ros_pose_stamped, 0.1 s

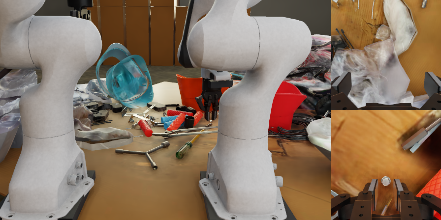R 534 -222 23, 0 0 -100, -33 94 0, 20. L 334 216 323, 2 1 -100, -100 2 -2, 85. Camera -678 -49 408, 96 1 -29, 1 -100 0
right_pose: {position: {x: 0.5343, y: -0.2218, z: 0.0232}, orientation: {x: 0.169, y: -0.986, z: 0.000, w: 0.002}}
right_gripper: {position: 0.0201}
left_pose: {position: {x: 0.3336, y: 0.2159, z: 0.3227}, orientation: {x: -0.700, y: 0.714, z: -0.004, w: 0.011}}
left_gripper: {position: 0.0849}

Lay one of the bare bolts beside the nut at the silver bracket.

right_pose: {position: {x: 0.5365, y: -0.2185, z: 0.0489}, orientation: {x: 0.173, y: -0.985, z: 0.000, w: 0.002}}
right_gripper: {position: 0.0263}
